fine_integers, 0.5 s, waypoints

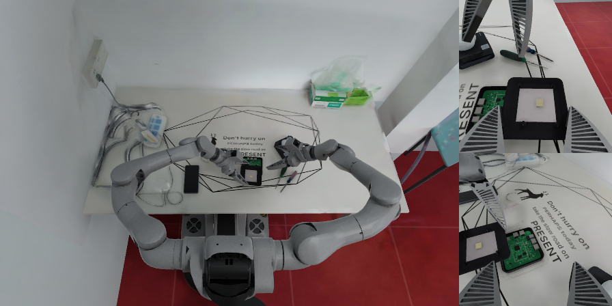R 532 -233 109, 29 60 -75, 90 -43 1, 118. L 456 -99 77, -4 -66 -75, -100 7 0, 104. Camera -146 19 1355, 49 -2 -87, 0 -100 3
53233,-23330,10930,-22174,-14088,-8519,11788,45633,-9904,7653,17267,-18550,6615,10380

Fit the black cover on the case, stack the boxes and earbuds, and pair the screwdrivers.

46798,-16925,11238,-18775,-17595,-6889,12000,46830,-9436,8069,17406,-18443,6667,9280
